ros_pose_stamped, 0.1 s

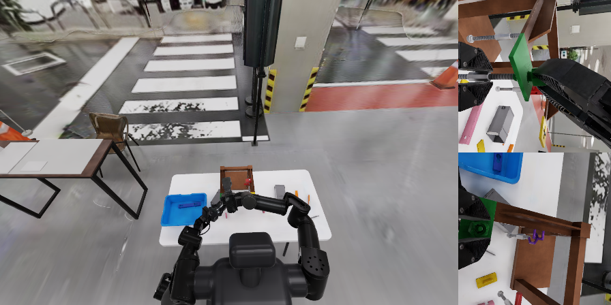R 488 80 294, 61 9 -79, 16 -99 1, 23. L 485 88 203, 70 -70 -13, -71 -71 0, 13. Camera -84 47 1376, 65 1 -76, -2 -100 -3
right_pose: {position: {x: 0.4885, y: 0.0800, z: 0.2938}, orientation: {x: -0.943, y: -0.075, z: -0.323, w: 0.022}}
right_gripper: {position: 0.0233}
left_pose: {position: {x: 0.4855, y: 0.0876, z: 0.2031}, orientation: {x: 0.694, y: -0.289, z: 0.609, w: 0.252}}
left_gripper: {position: 0.0128}

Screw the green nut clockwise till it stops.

right_pose: {position: {x: 0.4894, y: 0.0809, z: 0.2938}, orientation: {x: -0.946, y: -0.011, z: -0.323, w: 0.001}}
right_gripper: {position: 0.0000}
left_pose: {position: {x: 0.4854, y: 0.0876, z: 0.2027}, orientation: {x: 0.694, y: -0.289, z: 0.609, w: 0.252}}
left_gripper: {position: 0.0000}
